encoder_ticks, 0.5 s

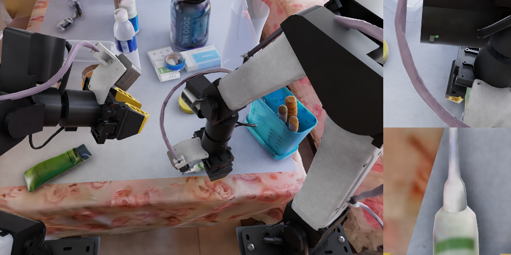R joints 30 102 41 -30 -5 -78, 203 -96 20, -6 8 -100, 95 32 -3, 50. L joints -20 55 30 -18 39 19, 218 48 218, 33 -78 -53, -86 -48 16, 29. Camera -91 -1 608, 57 -9 -82, -8 -100 6
2392,3212,2519,1707,1989,1163,50,1821,2673,2395,1845,2492,2260,29

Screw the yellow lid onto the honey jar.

2362,2991,2463,1679,1976,1351,50,1821,2673,2395,1845,2492,2260,30
